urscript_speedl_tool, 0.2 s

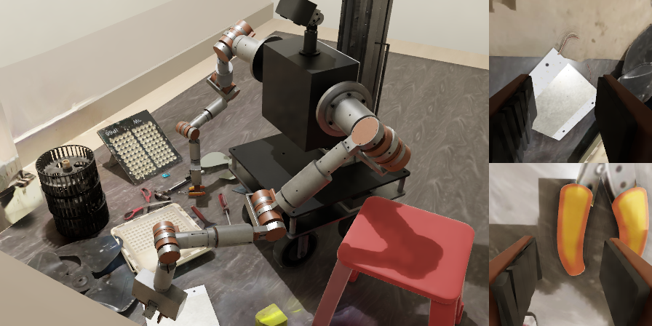R -221 1338 1762, -1 100 0, -11 0 99, 36. L -259 1130 883, -25 96 12, -87 -28 40, 35. Base. Camera 1386, 0 56 83, 100 0 0

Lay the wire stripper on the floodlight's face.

speedl(in_tool([-0.015, 0.005, 0.095, -0.02, -0.03, -0.01]), a=5) # right
rq_move(129) # right
speedl(in_tool([0.000, 0.000, 0.000, 0.00, 0.00, 0.00]), a=5) # left
rq_move(131) # left
set_base([0.000, 0.000, 0.00])
